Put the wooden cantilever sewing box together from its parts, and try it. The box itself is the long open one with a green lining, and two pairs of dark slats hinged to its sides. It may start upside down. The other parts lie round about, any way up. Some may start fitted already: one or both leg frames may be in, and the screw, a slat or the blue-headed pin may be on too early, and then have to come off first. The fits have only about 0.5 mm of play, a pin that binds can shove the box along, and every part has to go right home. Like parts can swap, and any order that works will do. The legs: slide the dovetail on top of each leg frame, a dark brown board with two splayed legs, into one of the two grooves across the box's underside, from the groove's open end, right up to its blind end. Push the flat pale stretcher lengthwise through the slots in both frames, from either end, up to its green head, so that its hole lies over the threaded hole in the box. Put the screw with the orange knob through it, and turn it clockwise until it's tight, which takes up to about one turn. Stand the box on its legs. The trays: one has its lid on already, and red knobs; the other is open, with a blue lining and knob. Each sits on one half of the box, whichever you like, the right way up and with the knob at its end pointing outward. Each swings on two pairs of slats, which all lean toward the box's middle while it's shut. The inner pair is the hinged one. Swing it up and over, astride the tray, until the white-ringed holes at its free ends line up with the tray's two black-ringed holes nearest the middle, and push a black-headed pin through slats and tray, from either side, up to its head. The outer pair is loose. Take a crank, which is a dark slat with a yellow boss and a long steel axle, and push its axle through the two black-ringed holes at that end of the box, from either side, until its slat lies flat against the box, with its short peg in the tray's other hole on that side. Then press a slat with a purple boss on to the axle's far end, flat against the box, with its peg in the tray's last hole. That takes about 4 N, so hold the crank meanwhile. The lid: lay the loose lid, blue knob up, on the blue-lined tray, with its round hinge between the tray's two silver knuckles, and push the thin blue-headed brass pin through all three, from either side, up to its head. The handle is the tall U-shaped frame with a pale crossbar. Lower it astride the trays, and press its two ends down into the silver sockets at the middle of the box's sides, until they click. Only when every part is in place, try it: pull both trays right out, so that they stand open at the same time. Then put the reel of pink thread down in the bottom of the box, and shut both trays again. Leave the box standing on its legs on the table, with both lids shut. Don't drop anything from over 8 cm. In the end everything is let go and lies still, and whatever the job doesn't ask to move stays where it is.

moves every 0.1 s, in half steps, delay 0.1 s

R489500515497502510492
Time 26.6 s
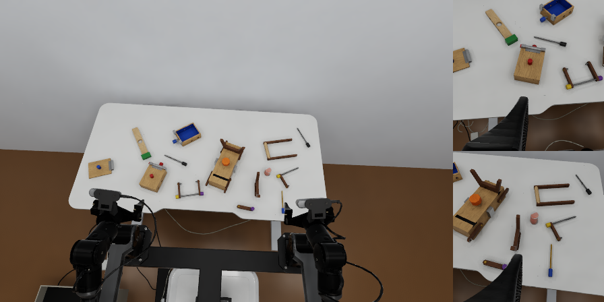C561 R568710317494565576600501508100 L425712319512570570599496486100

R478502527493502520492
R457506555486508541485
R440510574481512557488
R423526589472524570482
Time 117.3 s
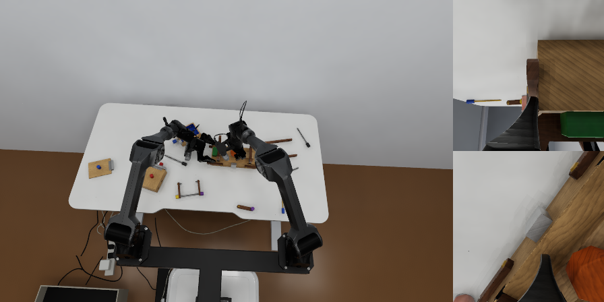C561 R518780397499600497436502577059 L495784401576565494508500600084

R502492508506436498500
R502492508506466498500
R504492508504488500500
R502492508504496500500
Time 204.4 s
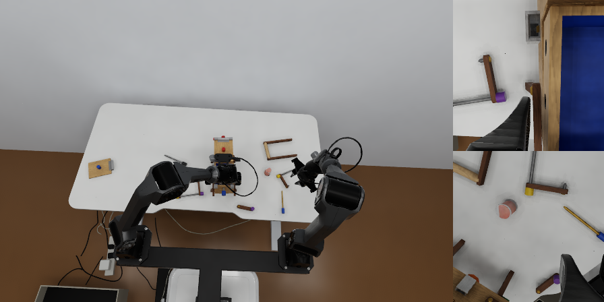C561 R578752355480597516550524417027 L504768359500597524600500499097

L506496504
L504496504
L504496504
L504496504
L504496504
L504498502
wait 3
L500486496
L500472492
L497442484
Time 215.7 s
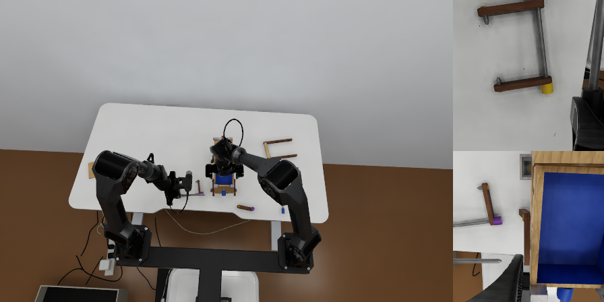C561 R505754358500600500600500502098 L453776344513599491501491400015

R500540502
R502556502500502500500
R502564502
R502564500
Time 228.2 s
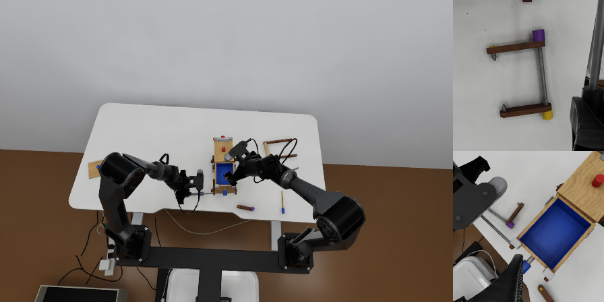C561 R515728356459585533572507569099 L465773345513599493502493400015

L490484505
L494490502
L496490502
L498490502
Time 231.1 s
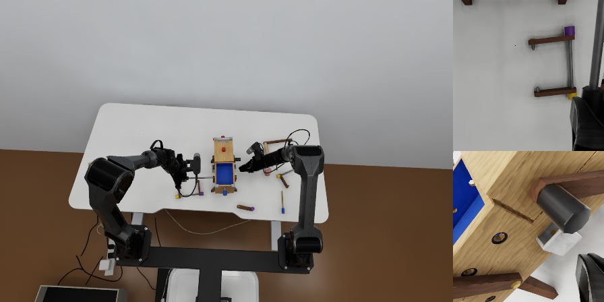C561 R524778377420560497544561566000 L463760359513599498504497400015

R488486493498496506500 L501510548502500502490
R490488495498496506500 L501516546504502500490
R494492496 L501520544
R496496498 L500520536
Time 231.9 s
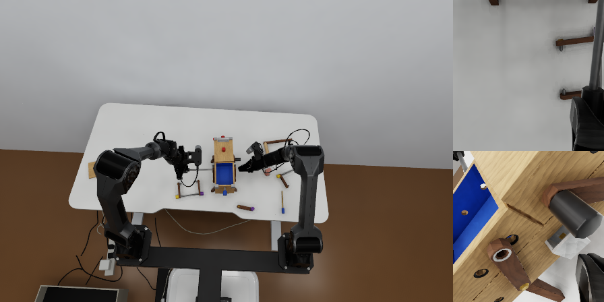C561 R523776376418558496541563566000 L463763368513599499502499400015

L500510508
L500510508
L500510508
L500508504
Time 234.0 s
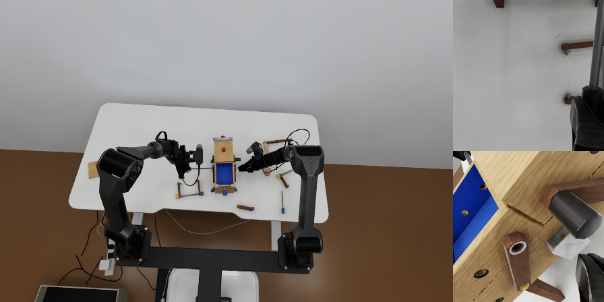C561 R523776376418558496541563566000 L464764370513599500504500400015

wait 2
R496498500
R492498498 L500498496
R492498498 L502498496
R492498500 L502498496
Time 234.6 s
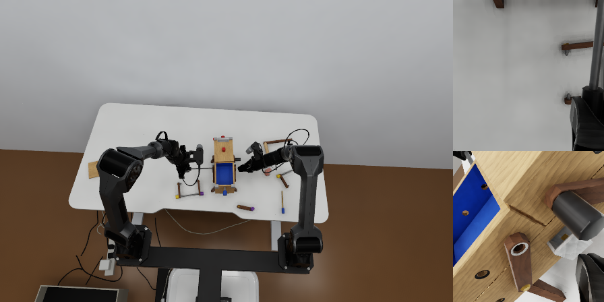C561 R522776376418557495541563566000 L464764370513599500504500400015

R496498502 L502496496
L502496496
R498498504 L502496496
R500498504 L502496498
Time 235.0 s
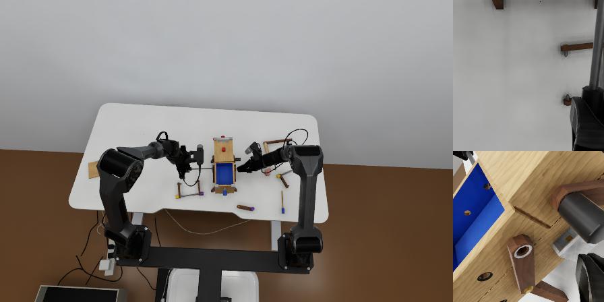C561 R521776376418557494540564566000 L465764370513599500504499400015

L504496500
L506496500
L510496499
L514496499
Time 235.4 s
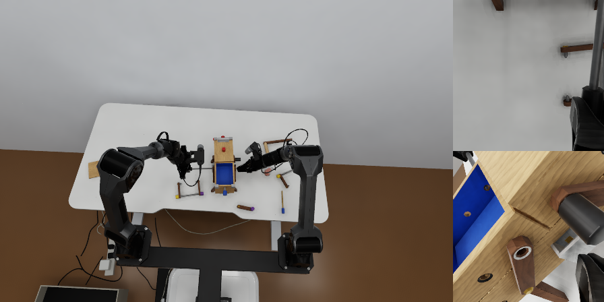C561 R521776376418557495540564566000 L465764370513599500504500400015

L516498499
L518498501
L520500501
L522500501
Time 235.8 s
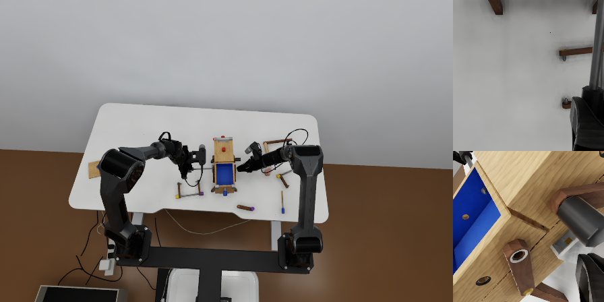C561 R521776376418557495541563566000 L467764370512599500504499400015

L520500501
L520500501
L520502501
L520502501
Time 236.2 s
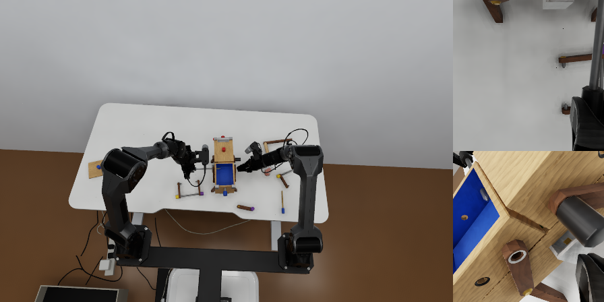C561 R521776376418558495541563566000 L470764370512599500504499400015

L520502501
L520500501
L520500501
L522500501
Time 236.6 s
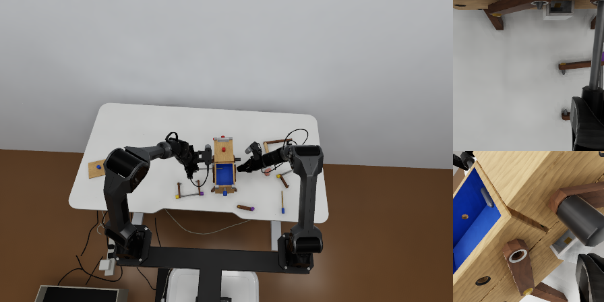C561 R521776376418558495541563566000 L473764370512599500504499400015

L520500501
L520502501
L520502501502500498490
L522500501
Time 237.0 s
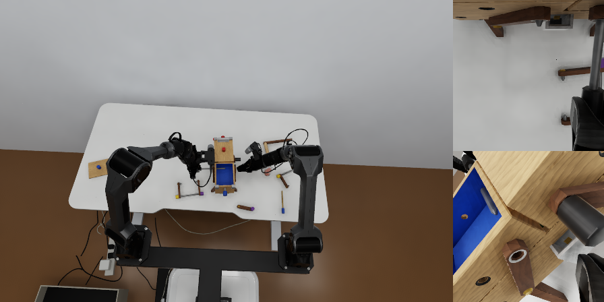C561 R521776376418558495541563566000 L476764370512599500504499400015

L522500503
L524500503
L522502503
L522500503
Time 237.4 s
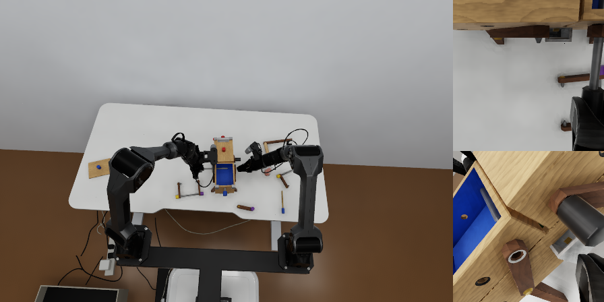C561 R521776376418558495541563566000 L478764370512599500504500400015

L520500503
L516500501
L510500501
L506500502
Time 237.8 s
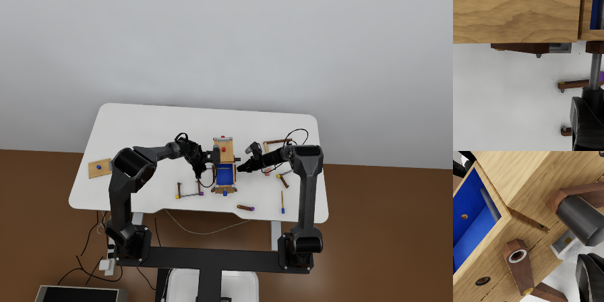C561 R521776376418558495541563566000 L481764370512599500504500400015

L504500502
L504500502
hold
R498500500 L508500502
R496500500 L512500501
R496500500 L518500503
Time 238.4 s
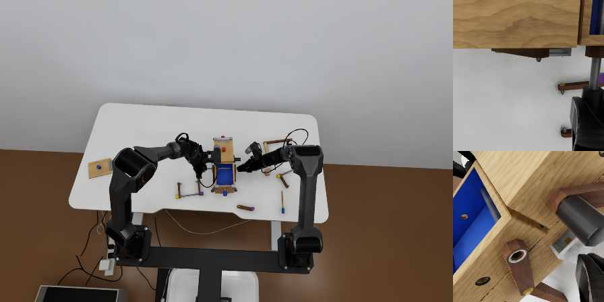C561 R521776376418558495541563566000 L482764370512599500504500400015

R494500500 L522498503500500498490
R494498498 L526498505502500496490
R494498498 L530496506
R494498496 L535494508504500496490
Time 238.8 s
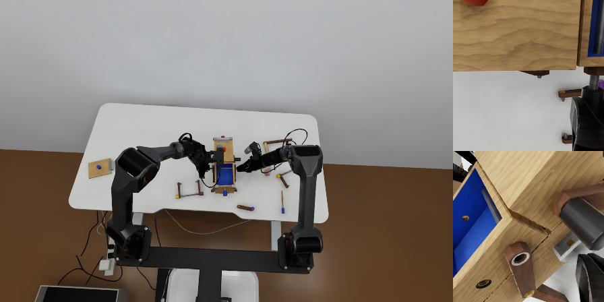C561 R521776376418558495541563566000 L485764371513599501503500400015

R492496496500498502500 L537492510504500494490
R492496496 L529492508504502496490
R492496496 L520492507504502496490
R492496496 L518492507506500496490
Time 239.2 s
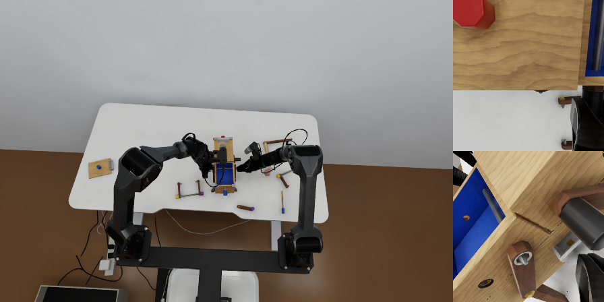C561 R521776376419558496542563566000 L488764371513599500503500400015

R492496496 L518492507506500494490
R492496496 L520492507506502494490
R492496496 L518492507506502494490
R492496496 L518492507506500494490
R492496496 L518492507506500494490
R492496496 L518492507506500494490
R494498496 L518492507506500494490
R500498498 L508496504502500498514
R504500502500500500500 L500500500500500500514
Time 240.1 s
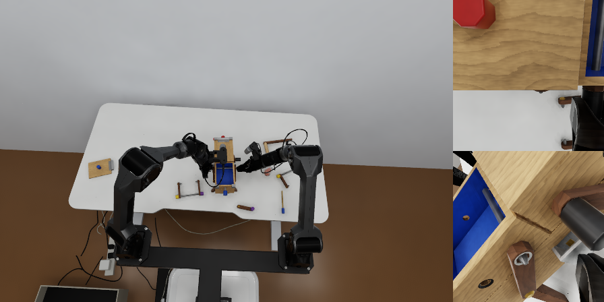C561 R521776376419558496542563566000 L488764371513599500504500400016

R504500502 L500500500500500500511
R504500502 L492504498
R504500502 L490504499
R504500502 L490504499
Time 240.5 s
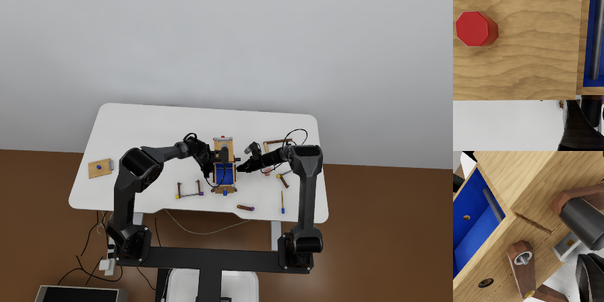C561 R521776376419558496541563566000 L489763371514599501503501400027

R504500502 L488506499
R504500502 L488506497
R504500502 L488506497
L490506499
L490504499
L492504496
L494504496
L496504496
R504502500 L498502498
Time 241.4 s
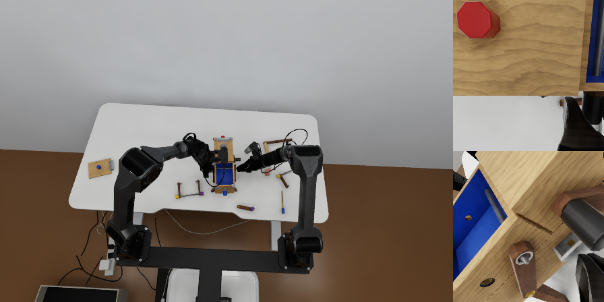C561 R521776376418557495541563566000 L489764371513599501503501400027

R504502500
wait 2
R514504501 L496486498
R528504500 L494472496
R560498497502502492500 L479448489504500502500
R588494493501504486500 L467424486512502503500
R617476473504510470500 L430440462532508506500
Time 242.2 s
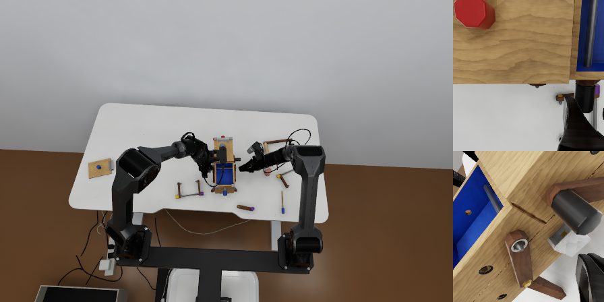C561 R527775376419559496542563566000 L486759369512599501503501400027

R634460456503516454500 L400466440551514509500
R643452446505520444500 L390510426550518499500
R647450444505522440500 L400534430541518488500
R649452441506524438500 L427570446514506473500
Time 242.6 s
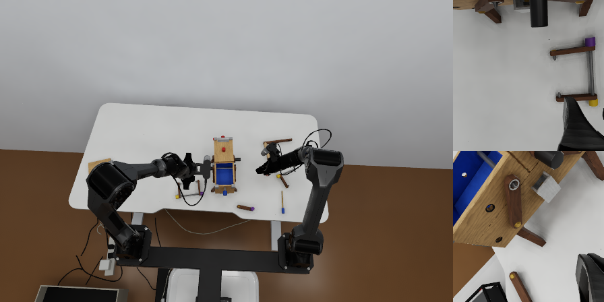C561 R547765368436576503560548563000 L465759356508597521495522403027

R651452441506524438500 L446594459494494464500
R641456448505522442500 L477600477475484455500
R630458453505520448500 L499600482461480450500
R602468464504518458500 L515576487465484456500
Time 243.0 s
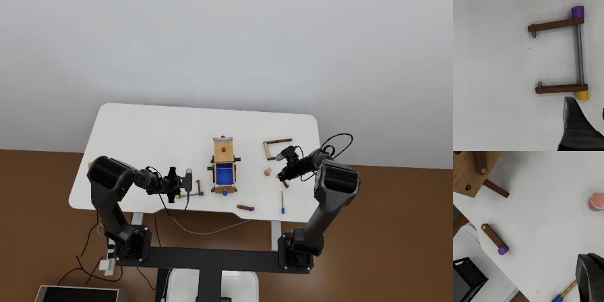C561 R566756360459591510576528559000 L456774351521596517504516401027

R581476473504514468500 L520552495472486464500
R551490487505510480500 L520522507489494477500
R530498496503508488500 L519506509495498486500
R518502501504506494500 L515496509502500492500
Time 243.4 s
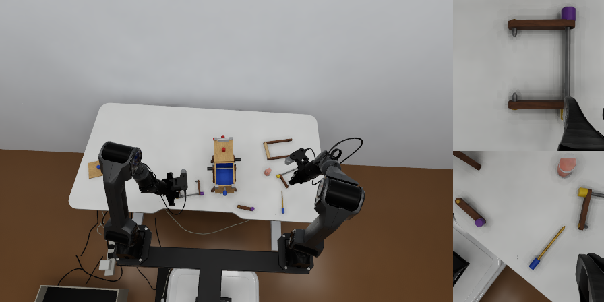C561 R577752355474596512582516556000 L456783349535593504515499401027

R514502503504506496500 L513496509502500494500
R512502505504506496500 L513496509502502494500
R512502505504504496500 L512496507
R510502503504504496500 L510496505
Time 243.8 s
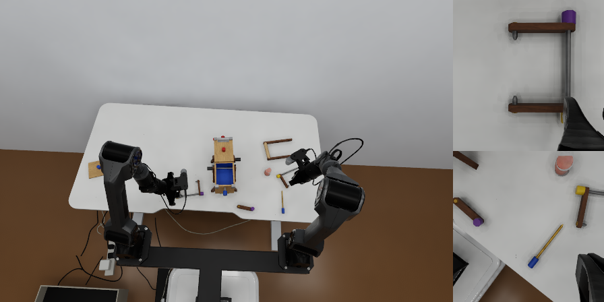C561 R577752355474596513582515555000 L457783349537593504514499401027

R508500502 L506496504
hold
hold
hold
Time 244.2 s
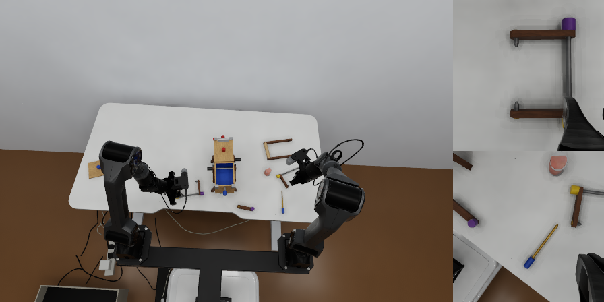C561 R579752355476596514583513554000 L458783350538592504514499401027

hold
L504510502
L508520504
L514536503
L520546505
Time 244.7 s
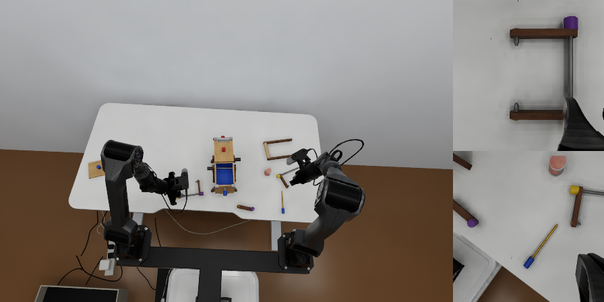C561 R579752355476596514583513554000 L458785350538592504515498401027

L524552505
L524552507
L522542505
L518534503
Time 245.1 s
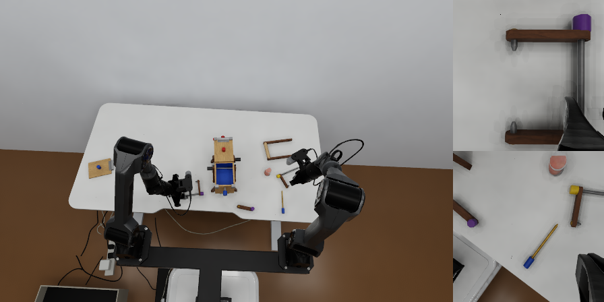C561 R579752355476596514583513554000 L462793350538592504515498401027

L512520501
L506510500
L504502500
L504500498
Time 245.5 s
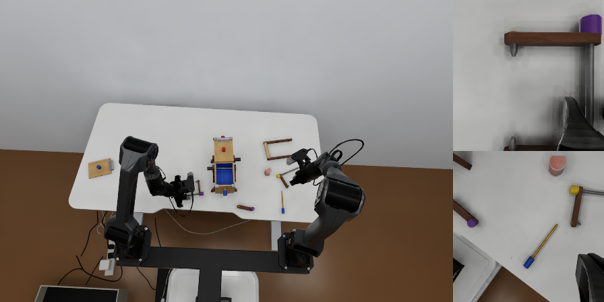C561 R579752355476596514583513554000 L463797351538592504515498401027

L504500498
L504500498
hold
hold
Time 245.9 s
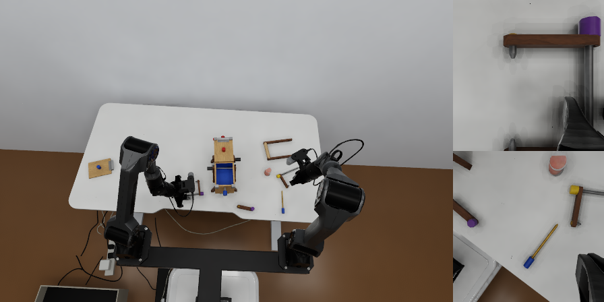C561 R579752355476596514583513554000 L464797351538592504515498401027

hold
hold
hold
L498500500500500500473
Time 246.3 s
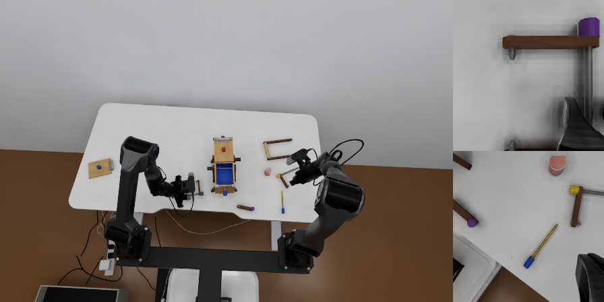C561 R579752355476596514583513554000 L464797351538592504514499401027

L498500500502500500473
L498500500500500500487
L500500500
L500500498
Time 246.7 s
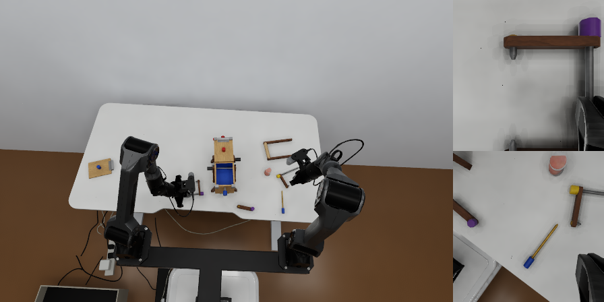C561 R579752355476596514583513554000 L464797351538592505514499401006

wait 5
L500486500
L500472500
L500438502504500500496
L498412500506502500496
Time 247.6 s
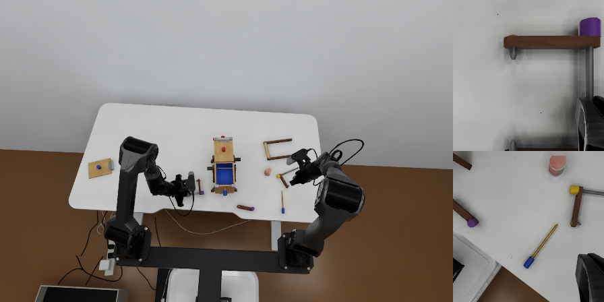C561 R579752355476596514583513554000 L464794352539592505515500401006

L498380498518504493496
L500360498527506488496
R484490509502496502514 L500346500539506484496
R469480516506492506508 L500338506547506481496
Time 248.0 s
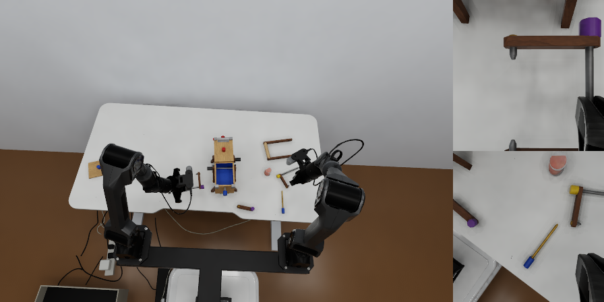C561 R579752355476596514583513554002 L465774353544589515512510401006

R440458529513482509509 L509338514555508479496
R416440543519476513500 L519336523559510477496
R391418556525468519515 L538344542557516477496
R375408561527464520512 L553354559555522479496
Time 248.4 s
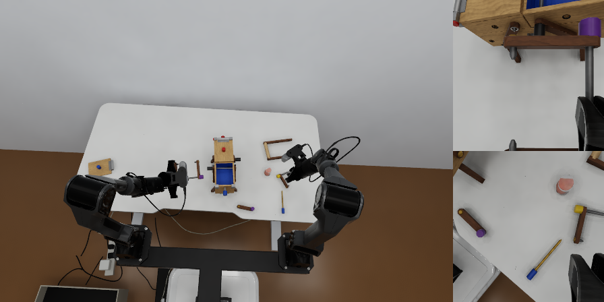C561 R571746360472594519578511561015 L467749355554576536510537408006

R365402564529462522517 L575380584545526483496
R361400564529460524511 L590398603539528486496
R361398562529460524509 L603430614529530488496
R361398562529460524500 L611460614524532491496
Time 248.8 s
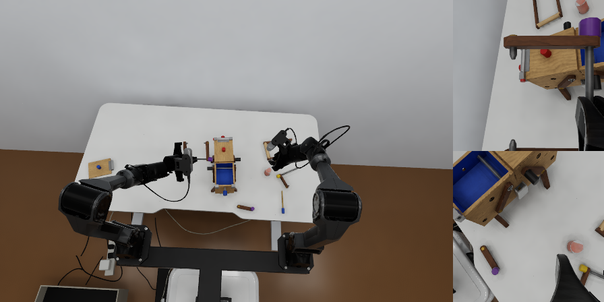C561 R551732370458587526563508577034 L478731370566561545503557418006

R371408555527464522500 L604478606520530493496
R383420549523466521500 L598484597520526493496
R408438537517472515500 L576486572516520493496
R425452528513478511500 L559486555514516495496
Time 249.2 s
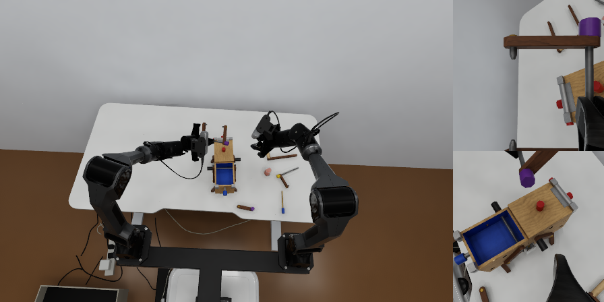C561 R532718380444577530548500588037 L494729388574554540493565424006

R453472515506486508500 L536486528510510495496
R472486506502492506500 L521488513506506496496
R482494501500494504500 L512488503
R486496501500494504500 L510488501
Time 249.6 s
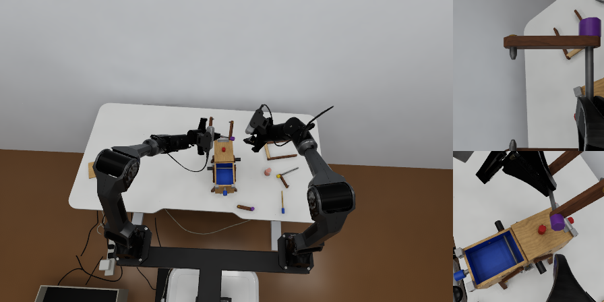C561 R526714382440574530542498591037 L499730393576552538490568427006

R486496501500494504500 L508486502
R486496501 L508486502
R490496501 L508488502
R494498500 L504492502
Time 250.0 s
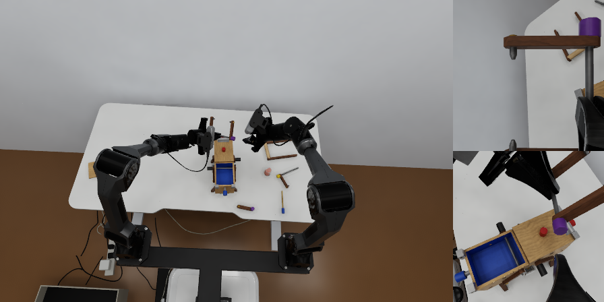C561 R525713383439574529541498591037 L500729393577551538490568428006

R496498498 L502494502
hold
hold
hold
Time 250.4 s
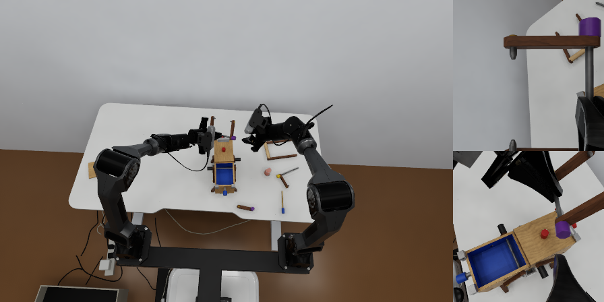C561 R525713383438573528540499592037 L500728394578551538490569428006

hold
R492508502
R486516507
R475530511
R467540518
R463544522
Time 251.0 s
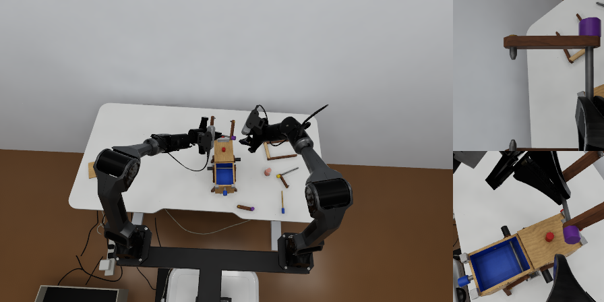C561 R521716383437573526538500592037 L500728394578551538490569428006

R465546522
R473540520
R481532517
R491518515
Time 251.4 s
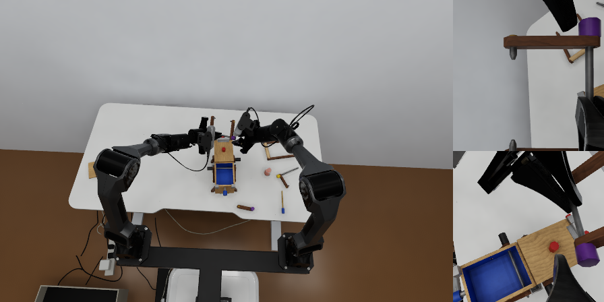C561 R515724385437573526538500592037 L500728394578551538490569428006

R499508510
R502502508
R502500508
R502500508
